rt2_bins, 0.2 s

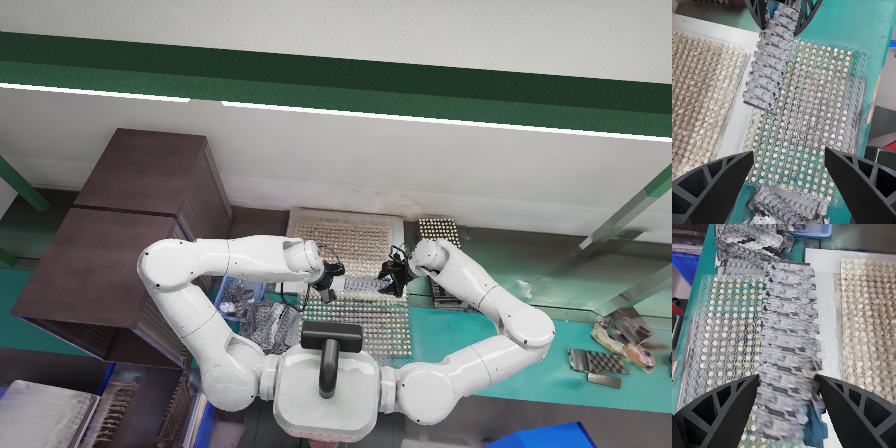R 382 -152 269, -1 51 -86, 100 6 2, 46. L 316 18 349, 15 -32 -94, -95 -31 -4, 66. Camera -166 -7 1457, 54 2 -84, 9 -100 3

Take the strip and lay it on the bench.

0 131 69 87 133 127 91 159 128 128 128 128 128 128 66
